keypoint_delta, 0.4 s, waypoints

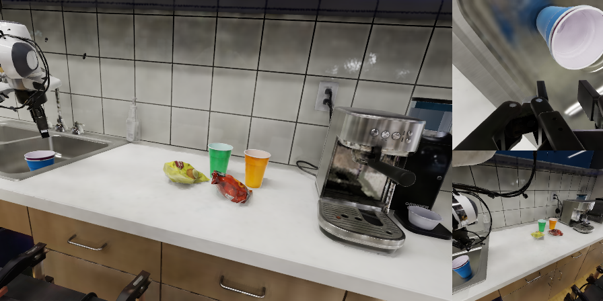R -630 223 772, -7 96 28, -71 -25 66, 34. Camera 329, 3 28 96, 100 -10 0

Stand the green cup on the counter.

R623490543520495501518507488
